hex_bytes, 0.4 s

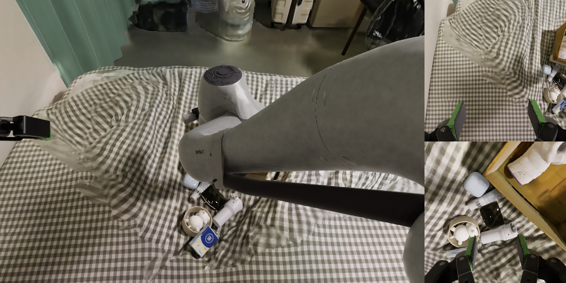R 8 697 369, -3 100 -2, 86 4 50, 61. L -332 408 286, -2 87 50, 100 0 5, 88. Camera 834, 0 83 55, 100 0 0

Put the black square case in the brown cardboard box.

79B7B8A4A7727725CF506800800800800800800000
